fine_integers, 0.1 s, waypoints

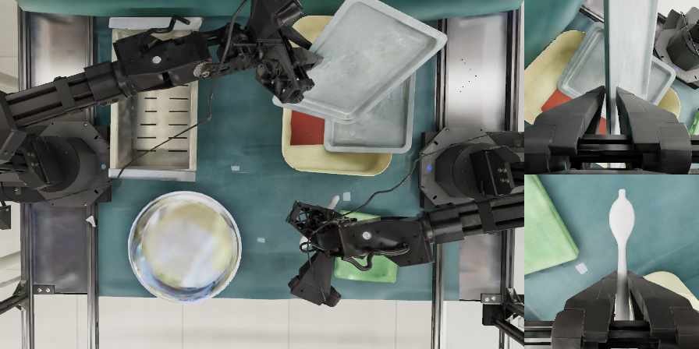R -117 -109 157, -9 9 -99, 44 90 4, 7. L 187 -80 289, 19 -82 -55, -86 -41 31, 7. Camera 3 -3 859, -2 1 -100, 2 -100 -1
-11679,-10946,15723,-6840,-29513,-1013,663,18680,-7991,28913,20065,-10502,7985,653

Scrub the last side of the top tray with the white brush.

-18664,-7739,9292,-1708,-26067,-241,0,18695,-8035,28998,20049,-10527,8007,0
